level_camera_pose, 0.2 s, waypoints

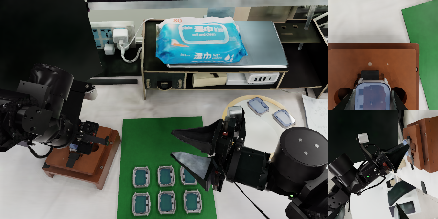R 23 418 233, -92 11 38, 2 97 -23, 48. L -179 517 307, 10 91 40, 96 1 -26, 36. Camera 604, 0 80 60, 100 0 0
R506604308408511538502597477048 L455629327510591540596501474036

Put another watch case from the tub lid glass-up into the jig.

L455629327509591540597502474026
